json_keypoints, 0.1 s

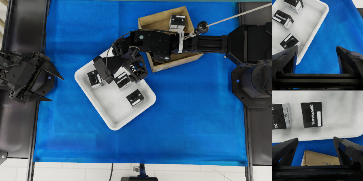R 17 57 131, -7 13 -99, 83 56 1, 64. L -81 283 225, -28 -64 -72, -91 40 0, 70. Camera -199 18 877, 18 1 -98, 3 -100 -1
{"right": {"points": [26.0, 41.4, 249.7, -17.6, 33.2, 130.5, 51.7, 80.6, 131.5]}, "left": {"points": [-47.7, 359.2, 310.9, -122.6, 301.1, 224.6, -40.1, 264.7, 224.7]}}

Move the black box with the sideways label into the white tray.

{"right": {"points": [59.6, 10.7, 250.4, 13.9, 7.4, 131.6, 88.6, 48.3, 132.2]}, "left": {"points": [-47.7, 359.5, 310.7, -122.5, 301.3, 224.3, -39.9, 265.0, 224.4]}}
